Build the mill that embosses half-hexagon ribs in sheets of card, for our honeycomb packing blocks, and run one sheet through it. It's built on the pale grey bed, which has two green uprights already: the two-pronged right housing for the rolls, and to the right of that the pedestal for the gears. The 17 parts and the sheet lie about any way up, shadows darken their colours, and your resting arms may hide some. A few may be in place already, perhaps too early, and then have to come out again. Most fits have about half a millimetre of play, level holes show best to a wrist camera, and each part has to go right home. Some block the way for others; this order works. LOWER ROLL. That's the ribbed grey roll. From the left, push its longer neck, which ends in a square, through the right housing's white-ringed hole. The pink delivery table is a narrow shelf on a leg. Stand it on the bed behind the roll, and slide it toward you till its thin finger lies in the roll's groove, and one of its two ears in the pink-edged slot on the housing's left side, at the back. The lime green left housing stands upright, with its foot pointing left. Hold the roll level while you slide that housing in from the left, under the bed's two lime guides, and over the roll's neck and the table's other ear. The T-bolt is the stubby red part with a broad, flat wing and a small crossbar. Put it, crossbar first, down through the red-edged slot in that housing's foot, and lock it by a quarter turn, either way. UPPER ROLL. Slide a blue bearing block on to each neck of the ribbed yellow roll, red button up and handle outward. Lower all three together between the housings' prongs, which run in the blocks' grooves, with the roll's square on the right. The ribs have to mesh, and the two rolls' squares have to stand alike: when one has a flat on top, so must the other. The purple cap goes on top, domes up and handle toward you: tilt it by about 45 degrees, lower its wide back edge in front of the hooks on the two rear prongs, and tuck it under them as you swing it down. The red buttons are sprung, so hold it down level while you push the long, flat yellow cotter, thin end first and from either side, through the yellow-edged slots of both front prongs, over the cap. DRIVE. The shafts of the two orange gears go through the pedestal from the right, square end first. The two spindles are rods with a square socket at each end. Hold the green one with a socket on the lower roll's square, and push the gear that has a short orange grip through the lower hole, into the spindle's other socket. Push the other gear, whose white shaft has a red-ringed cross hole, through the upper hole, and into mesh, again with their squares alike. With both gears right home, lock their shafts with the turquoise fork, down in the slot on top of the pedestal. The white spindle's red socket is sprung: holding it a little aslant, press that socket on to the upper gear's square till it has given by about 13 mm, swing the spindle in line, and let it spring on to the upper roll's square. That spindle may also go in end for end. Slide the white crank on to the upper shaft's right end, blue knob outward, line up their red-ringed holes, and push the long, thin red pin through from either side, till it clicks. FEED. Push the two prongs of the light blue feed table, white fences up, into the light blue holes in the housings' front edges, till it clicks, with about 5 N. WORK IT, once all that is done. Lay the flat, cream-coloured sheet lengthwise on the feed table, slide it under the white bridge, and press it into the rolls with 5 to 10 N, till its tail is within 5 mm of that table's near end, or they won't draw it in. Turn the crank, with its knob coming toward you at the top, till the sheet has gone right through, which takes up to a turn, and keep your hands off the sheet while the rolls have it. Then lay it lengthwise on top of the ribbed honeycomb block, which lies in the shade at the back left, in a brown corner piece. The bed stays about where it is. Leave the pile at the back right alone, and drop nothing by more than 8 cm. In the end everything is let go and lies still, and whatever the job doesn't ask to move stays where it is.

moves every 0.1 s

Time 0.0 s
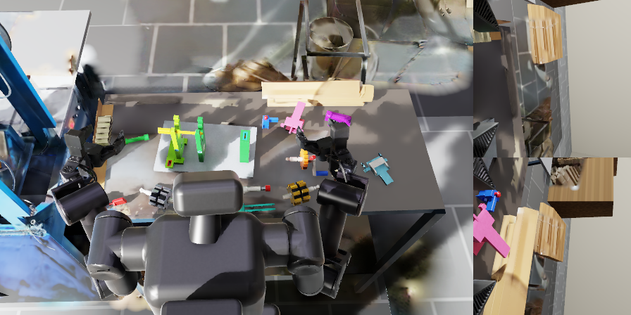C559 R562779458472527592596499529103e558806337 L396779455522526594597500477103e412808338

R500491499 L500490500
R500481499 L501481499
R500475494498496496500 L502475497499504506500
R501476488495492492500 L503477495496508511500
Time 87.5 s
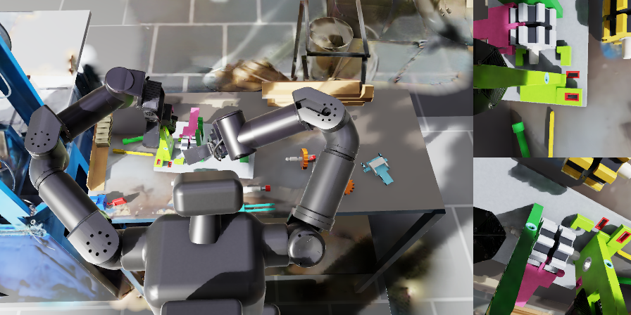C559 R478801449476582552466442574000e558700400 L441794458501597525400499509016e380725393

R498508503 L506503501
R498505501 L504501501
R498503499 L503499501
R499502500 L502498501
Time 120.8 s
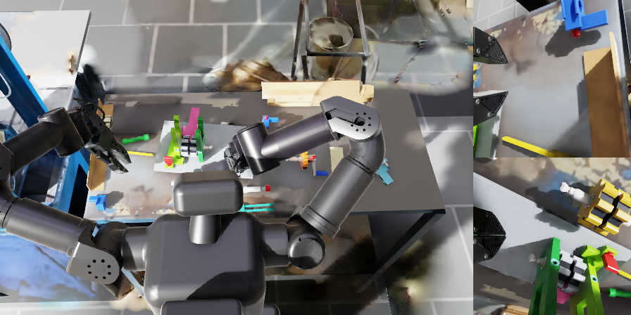C559 R493795432476582552466443575000e573696390 L406802425538591483508515598035e359710361

L474500485498501511500
L474499485498500511500
L470500483497500513500
L474499485497501512500
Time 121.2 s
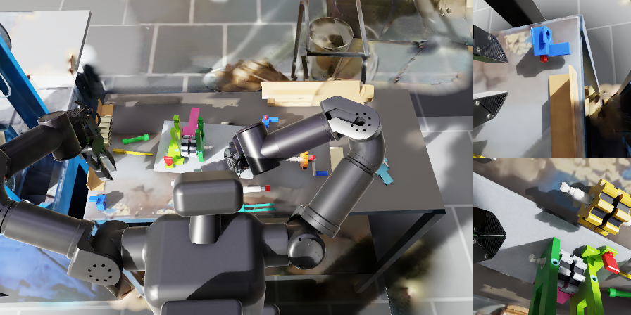C559 R493795432476582552466443575000e573696390 L394803419521595479506520598037e358708357

L474500484497501512500e497501493
L472502483496501512500e496503493
L478503485497500510500
L486501491498500506500
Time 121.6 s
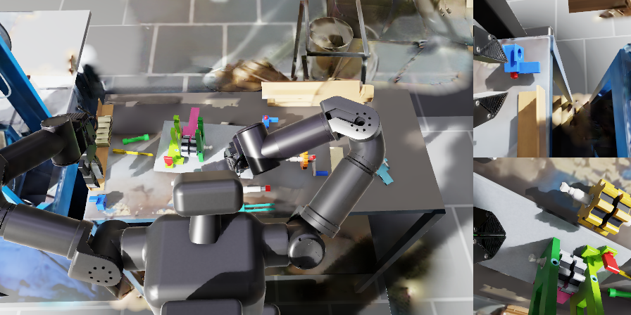C559 R493795432476582552466443575000e573696390 L384804413507597475503525597037e358708355

L490502493499500504500
L489505492499500504500
L489506492499500504500e495509494
L491504494e494511494
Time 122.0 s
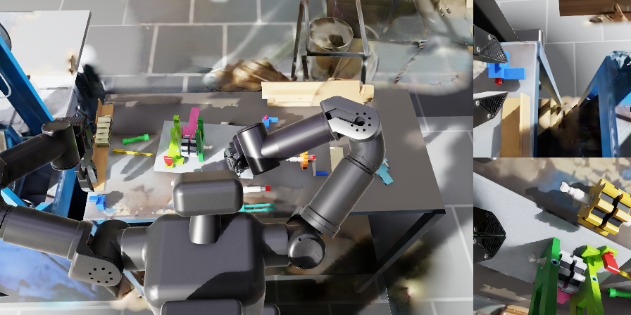C559 R493795432476582552466443575000e573696390 L380806410501596474501526596037e357709354

L496504494499500501500
L496502496
L497504497
L499505498
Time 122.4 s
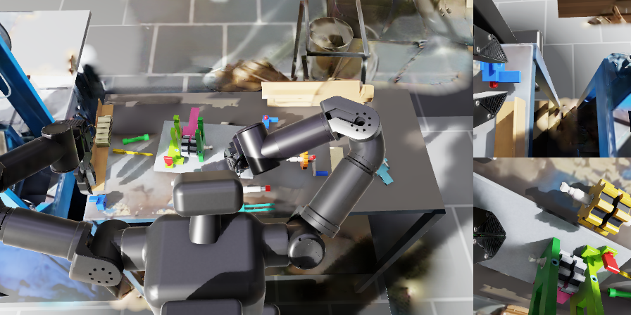C559 R493795432476582552466443575000e573696390 L378807409500596473501527596037e356711353

L500507498e497509498
L500507497e496510498
L501505497
L500501498
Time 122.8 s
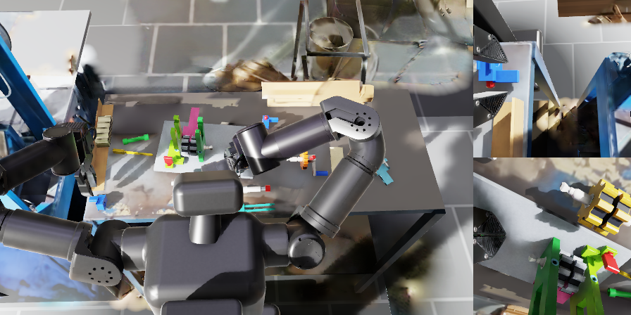C559 R493795432476582552466443575000e573696390 L378809408500596473501527596037e355713352

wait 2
L500503498
L500506497
L500512495500499500500
L499514494499498500500
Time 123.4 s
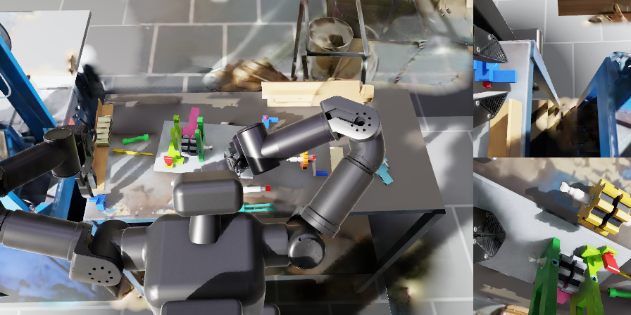C559 R493795432476582552466443575000e573696390 L378812407500596473500527596037e355714352

L500510495
L500509497
L500508498
L500509497
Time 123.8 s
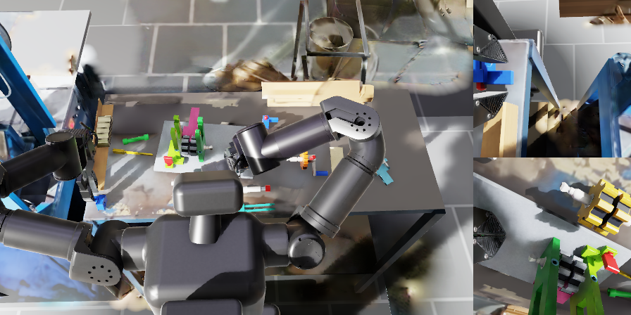C559 R493795432476582552466443575000e573696390 L378815406500596473500527596037e355715353

L500508497
L500508496
L500508497
L500507497
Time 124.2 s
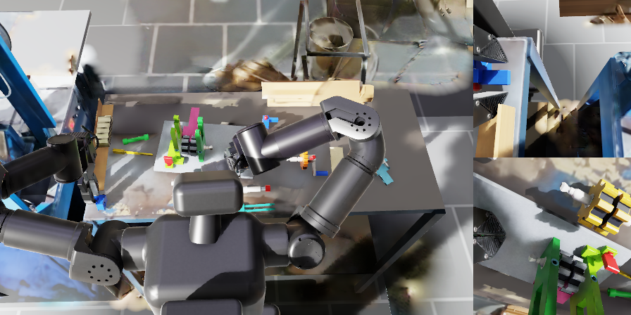C559 R493795432476582552466443575000e573696390 L378818405500596472499528596037e355716353

L499504498500500500470e498506498
L499501499500500500470e498505498
L501500499500500500478
L501499500500500500488
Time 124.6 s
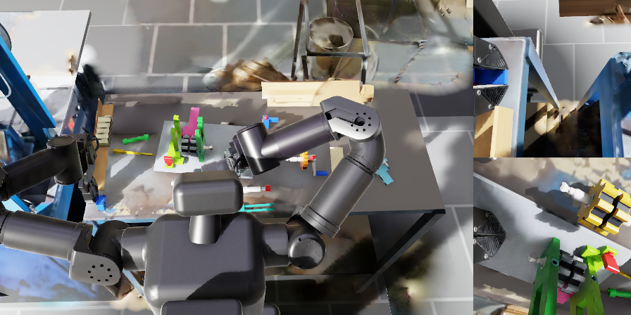C559 R493795432476582552466443575000e573696390 L378819405500596473499527596019e354718352

L500499501500500500489
L500500501500500500488
hold
hold
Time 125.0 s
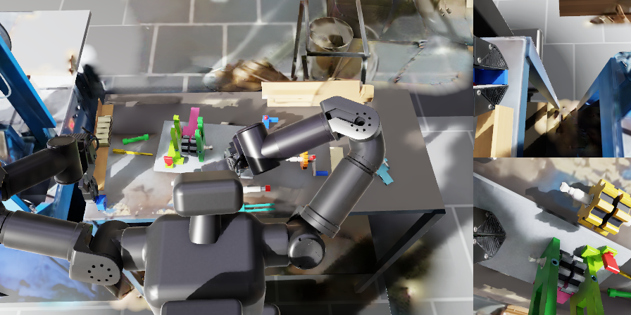C559 R493795432476582552466443575000e573696390 L378819405500596473499527596019e354717352

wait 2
L500490500
L500481501
L503472511503504497490
L505469518505509494490
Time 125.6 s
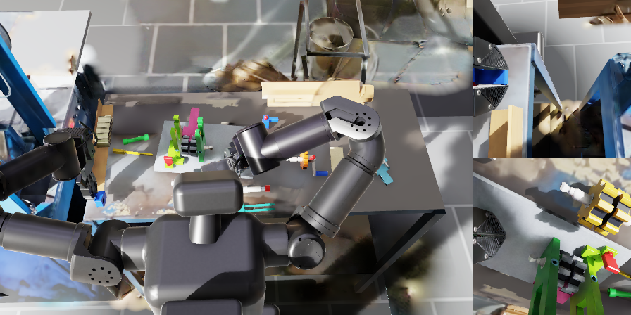C559 R493795432476582552466443575000e573696390 L379811406502596473505527596019e354716350

L503478516504506496490
L503479517505508494490
L506475520505514491490
L506472526507512487490e498506496
